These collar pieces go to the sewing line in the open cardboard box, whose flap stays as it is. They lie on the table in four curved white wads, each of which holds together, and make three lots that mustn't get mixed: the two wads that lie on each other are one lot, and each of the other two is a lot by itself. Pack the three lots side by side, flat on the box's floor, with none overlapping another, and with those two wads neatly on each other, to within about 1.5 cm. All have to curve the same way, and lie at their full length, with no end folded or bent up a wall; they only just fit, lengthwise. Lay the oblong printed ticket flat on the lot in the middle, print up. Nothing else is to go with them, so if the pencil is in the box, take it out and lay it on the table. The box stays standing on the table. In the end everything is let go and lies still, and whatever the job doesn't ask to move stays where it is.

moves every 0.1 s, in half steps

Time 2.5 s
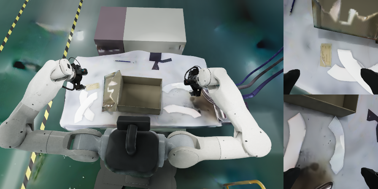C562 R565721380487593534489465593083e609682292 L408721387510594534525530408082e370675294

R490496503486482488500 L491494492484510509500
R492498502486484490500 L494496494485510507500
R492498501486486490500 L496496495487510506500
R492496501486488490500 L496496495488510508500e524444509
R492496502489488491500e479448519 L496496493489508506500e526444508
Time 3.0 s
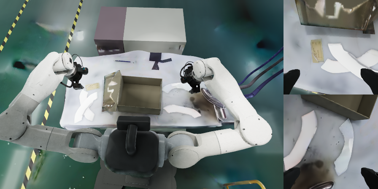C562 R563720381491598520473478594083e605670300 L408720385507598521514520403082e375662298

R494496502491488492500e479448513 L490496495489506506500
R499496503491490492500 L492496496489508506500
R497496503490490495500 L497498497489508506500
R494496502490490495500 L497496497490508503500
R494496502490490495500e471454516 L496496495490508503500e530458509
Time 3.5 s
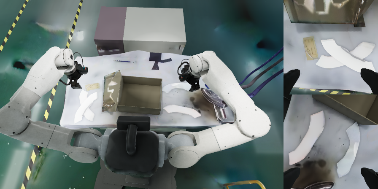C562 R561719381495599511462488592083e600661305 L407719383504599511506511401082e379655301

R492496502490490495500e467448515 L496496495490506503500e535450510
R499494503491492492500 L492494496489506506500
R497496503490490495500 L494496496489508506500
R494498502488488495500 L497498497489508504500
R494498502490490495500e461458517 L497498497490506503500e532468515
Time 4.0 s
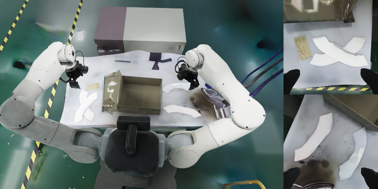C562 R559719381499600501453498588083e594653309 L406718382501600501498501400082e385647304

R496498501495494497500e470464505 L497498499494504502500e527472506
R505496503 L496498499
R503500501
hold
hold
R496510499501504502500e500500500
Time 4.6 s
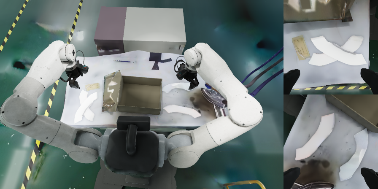C562 R559719382499600500452500588083e591649310 L406718382500600500497500400082e388644305

R489540499498516507500e503506503
R486578496497532511500e506512506
R492612490496544514500e511520509
R506630479495552510500e513524508
R524638469494556502500e514524510
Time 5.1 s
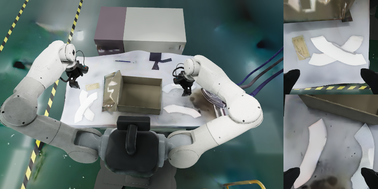C562 R558742381491600503487496599083e593652311 L406718382500600500497500400082e388644305

R539632458494552494500e511524509
R547616449492544488500e511522507
R545590450492534488500e510518505
R530554463495520491500e507512502
R511524482497508497500e503506501
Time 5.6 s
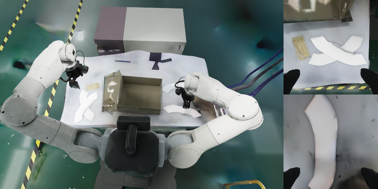C562 R567764372500600500518500598083e595656313 L406718382500600500497500400082e388644305

R500506494
hold
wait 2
R500516500e499504509
R501552502e491512530
R500594500e484524554
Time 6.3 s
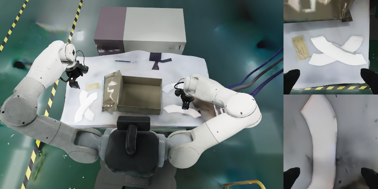C562 R567771373499600501518499598083e594658316 L406718382500600500497500400082e388644305

R499616492e479538566
R499612484e480542561
R497578484e486532542
R499534490e494514519
R497508499
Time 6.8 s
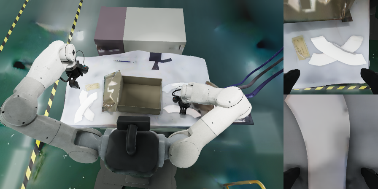C562 R567789371500600500518500598083e591664326 L406718382500600500497500400082e388644305

R498506501
R497504499
hold
hold
R497502499500500500460
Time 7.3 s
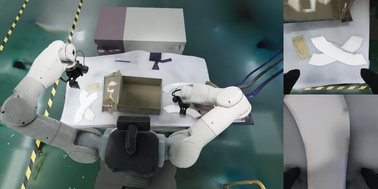C562 R567789371500600500519500598076e591665327 L406718382500600500497500400082e388644305

R497502499500500500460
R500498500502498499465
R502498499500500500484
R500498500500500500485
R500500500500500500485
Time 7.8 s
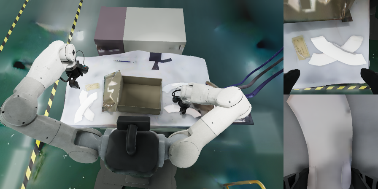C562 R567789371500600500518500598050e590664326 L406718382500600500497500400082e388644305

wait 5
R499492503e497494499
R494468513504498499490e495478491
R488436523508498498490e491458480
R484406528510496499490e488440468
R484386528512496498490e485430454
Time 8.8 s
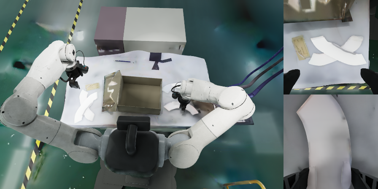C562 R564775374500600505516495599050e589656321 L406718382500600500497500400082e388644305

R487374523515496495490e483426442
R490372514515498495490e482428430
R490376503515498495490e482434424
R494388496515500495490e482444424
R496408489511502496490e483456430
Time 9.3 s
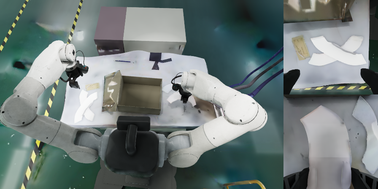C562 R561746376503599517515483597050e585640305 L406718382500600500497500400082e388644305

R501430489510502497490e488470443
R502458493506500498490e493484465
R501482496e497492484
R501496497
hold
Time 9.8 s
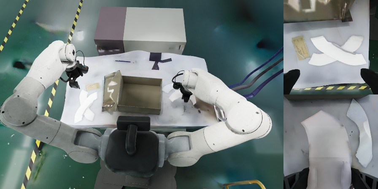C562 R561738374504598520515479597050e583637298 L406718382500600500497500400082e388644305

hold
hold
hold
hold
R492498507502500499490e494496506
R471490528508502498490e483490518
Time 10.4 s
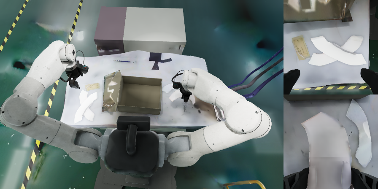C562 R560738376505598521515478596050e582636300 L406718382500600500497500400082e388644305

R441482553516502497490e467486536
R410478567520500498490e453482551
R383482566522496497490e441484563
R358490555520494498490e431490573
R340502533515492499490e427498579
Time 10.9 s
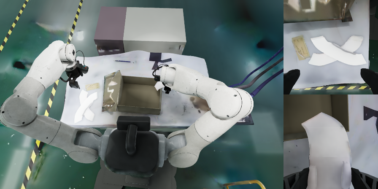C562 R533733390507592539515461591050e569633313 L406718382500600500497500400082e388644305

R335512511510490499490e426508577
R343520490506490500490e431514571
R361524474501488502490e439518560
R395520469498490501490e454518545
R436512477498494501490e471512526
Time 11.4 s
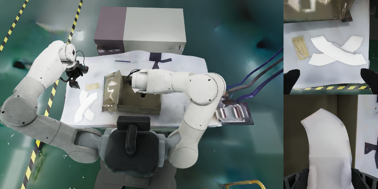C562 R500738387504591542508458590050e554635327 L406718382500600500497500400082e388644305

R472506490e489506512
R494500500
hold
hold
hold
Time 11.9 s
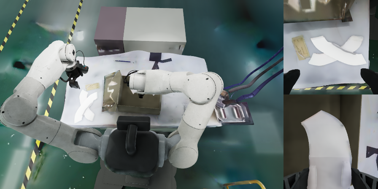C562 R498738386503591542508458591050e552636328 L406718382500600500497500400082e388644305

hold
hold
R496508508e499508509
R490526528e495526531
R485554551501498502490e491550556
R482584567e488574573
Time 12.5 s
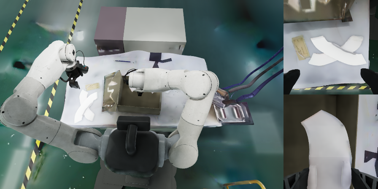C562 R496745394502590543507457590050e551644336 L406718382500600500497500400082e388644305

R485612570e484598581
R489630564e483612577
R493636551e483616564
R499630536e484610549
R502610520497500499490e486592534
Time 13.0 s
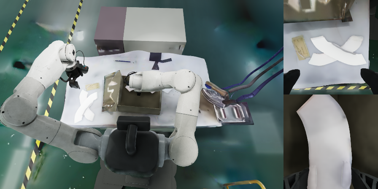C562 R494775408502590543507457590050e548668352 L406718382500600500497500400082e388644305

R502572508e489558518
R501530502e494526508
R501506502
R500500500
hold
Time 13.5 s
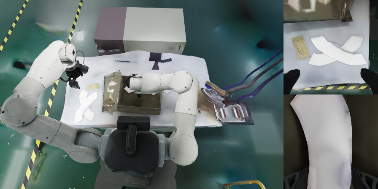C562 R494781409502591542507458590050e546674354 L406718382500600500497500400082e388644305

hold
R499504503
R499508503
R499508503e470484499
R499510503e463476497
R505504509
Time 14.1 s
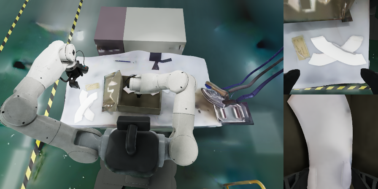C562 R493783409502591542507458591050e542672354 L406718382500600500497500400082e388644305

R507504508
R502506506
R501510504499500498490e470490497
R501510502e465486497
R504500505
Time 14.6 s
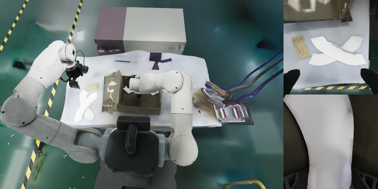C562 R494785410503591542506458591050e538671353 L406718382500600500497500400082e388644305

R506498504
hold
hold
R500500500502500499514
R500500500500500500513
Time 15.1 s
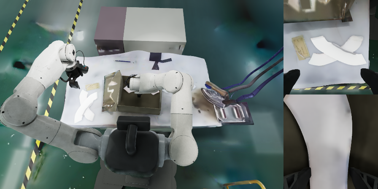C562 R494784411503591542507458590056e538671353 L406718382500600500497500400082e388644305

R499500498500500500509
hold
hold
hold
hold
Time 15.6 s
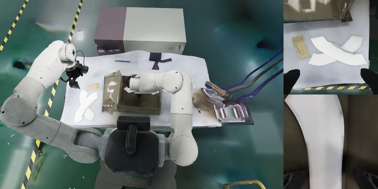C562 R494784411503590543507457590061e539669353 L406718382500600500497500400082e388644305

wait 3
R503468495e510476492
R509390482497496499500e537426471
R510322474501494497500e560386447
R504340480506494500500e552404445
R496422489504494501500e524454471
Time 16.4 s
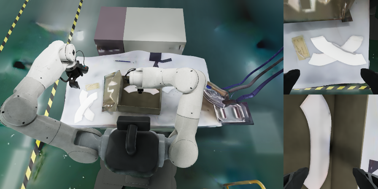C562 R496759404503591541503459591061e547654345 L406718382500600500497500400082e388644305

R500478500
R501494502
R499494504
R500494506
R499494504
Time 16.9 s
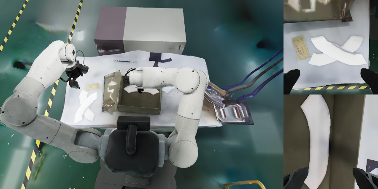C562 R496757404503591542502458591061e547653345 L406718382500600500497500400082e388644305

R501496502
hold
hold
hold
R504500507501500502500e502500499
R518500528498502507500e508500499
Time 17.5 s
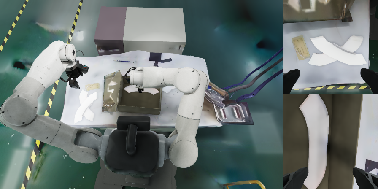C562 R496757405501591542502458591061e548653344 L406718382500600500497500400082e388644305

R541500554495504510500e516502499
R570496578495502510500e525504498
R597492586495500510500e532504496
R628488583493498504500e535502493
R654484566491494497500e535502493
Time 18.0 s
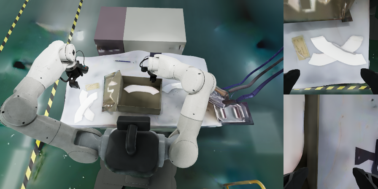C562 R518755423493594534502466594061e555653343 L406718382500600500497500400082e388644305

R670482545487490492500e535504491
R678480524485490486500e533504491
R668480506486492482500e529504493
R635482496486494483500e521502493
R585486496491498490500e511502496
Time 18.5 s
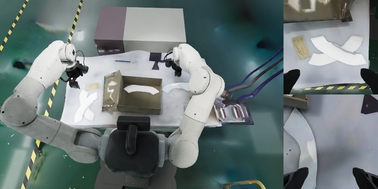C562 R556751426502598521491479597061e562654342 L406718382500600500497500400082e388644305

R535494499e504500499
R508500499
hold
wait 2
R504518494492498502500e501514508
R514556479476496504500e502548527
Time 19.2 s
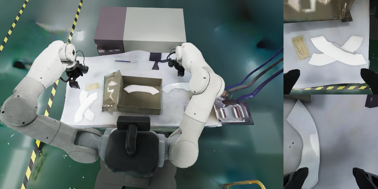C562 R559753424502599516489484598061e562656342 L406718382500600500497500400082e388644305

R527586462465494503500e504576539
R526576464472494503500e504568530
R516536484486498502500e502534514
R504508499
hold
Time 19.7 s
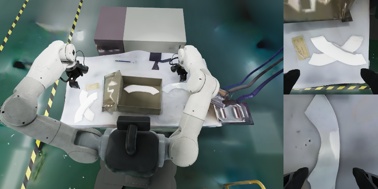C562 R563764419500600500487500599061e563667348 L406718382500600500497500400082e388644305

hold
hold
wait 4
R500500500500500500511
R500500500500500500511
R500500500500500500506
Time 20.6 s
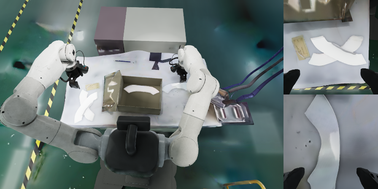C562 R563764419499600500487500599071e562668348 L406718382500600500497500400082e388644305

hold
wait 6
R502532499e494516508
R504602499500502500500e481554525
R508656491e471586533
R509636482e475578525
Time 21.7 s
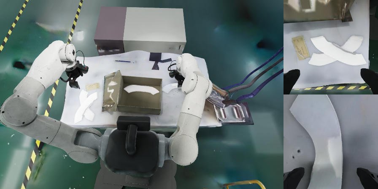C562 R563784419498600500487500599072e559676352 L406718382500600500497500400082e388644305

R509564489e489538510
R506512500
R503500501
hold
hold
R502500499501500497462
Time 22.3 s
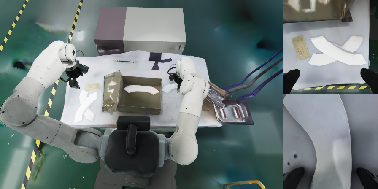C562 R563789418499600500488500599065e558681353 L406718382500600500497500400082e388644305

R500500500501500497462
R500500500500500500475
R500500500500500500485
R502500499500500500485
R502500499500500500485
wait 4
R501478502e507488496
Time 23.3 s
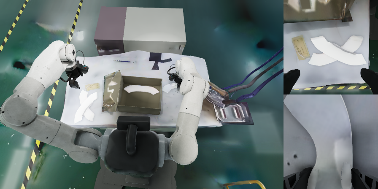C562 R564789418500600500487500599049e559678352 L406718382500600500497500400082e388644305

R497414511502504499490e527450481
R485330526510508499490e550408459
R467262536521506501490e563384435
R455236529528502503490e564388418
R456252519532500502490e554410419
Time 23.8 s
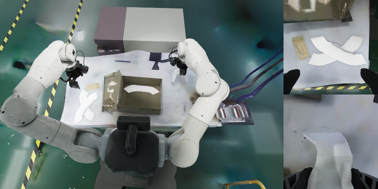C562 R560741422503599513492488599049e570659340 L406718382500600500497500400082e388644305

R468328506526498502490e536444442
R482424502511498503490e515478474
R495484497
hold
hold
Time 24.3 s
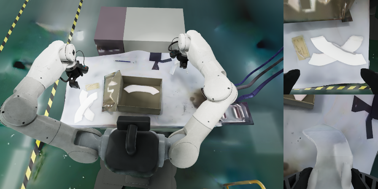C562 R557726422502598520491480598049e575653334 L406718382500600500497500400082e388644305

hold
hold
hold
hold
hold
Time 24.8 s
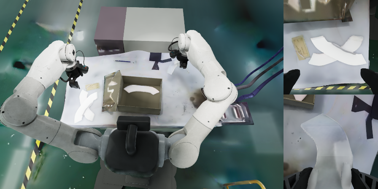C562 R557726422502598520491480598049e575653334 L406718382500600500497500400082e388644305

hold
hold
hold
hold
hold
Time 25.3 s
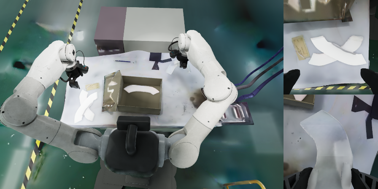C562 R557725422502598520491480598049e574653334 L406718382500600500497500400082e388644305

hold
hold
hold
hold
R482504495498500501490e493498504
R437512481490504503490e473494515
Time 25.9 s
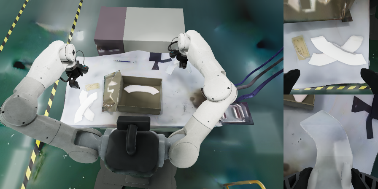C562 R555726422502598519493481598049e572653335 L406718382500600500497500400082e388644305

R374524455479506507490e448492527
R331536427468506506490e427492534
R314544399461508504490e415494536
R317546377457508503490e411496531
R342540370458508501490e418500525
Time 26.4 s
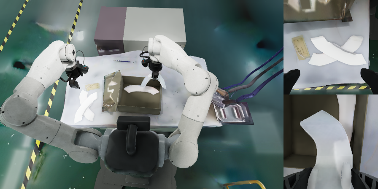C562 R512735398497599488503513599049e555651342 L406718382500600500497500400082e388644305

R381530387465506497490e432504518
R429518424478502497490e457504510
R472510467491500499490e482502504
R496504493
hold
